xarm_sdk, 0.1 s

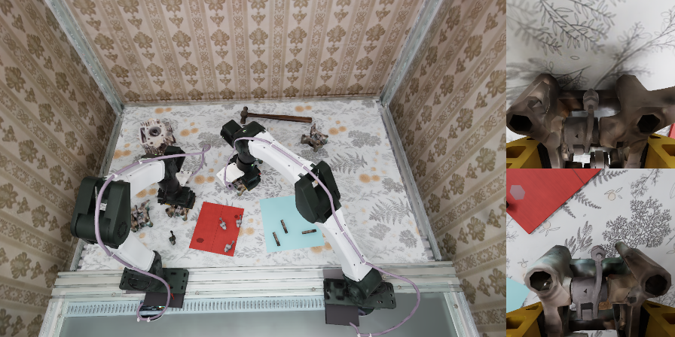R 327 63 83, -6 17 -98, 72 69 8, 53. L 245 274 35, -3 0 -100, -14 -99 1, 53. Camera -152 -30 946, 52 6 -85, 7 -100 -3
right.set_servo_cartesian([327.0, 63.1, 82.7, 175.5, -9.2, 134.2])
right.set_gripper_position(487)
left.set_servo_cartesian([244.9, 273.7, 35.2, 179.6, 1.9, -8.2])
left.set_gripper_position(488)

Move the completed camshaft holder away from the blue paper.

right.set_servo_cartesian([315.6, 67.3, 69.2, 179.2, -10.5, 137.2])
right.set_gripper_position(109)
left.set_servo_cartesian([246.9, 271.8, 34.2, 179.4, 0.9, -7.2])
left.set_gripper_position(116)
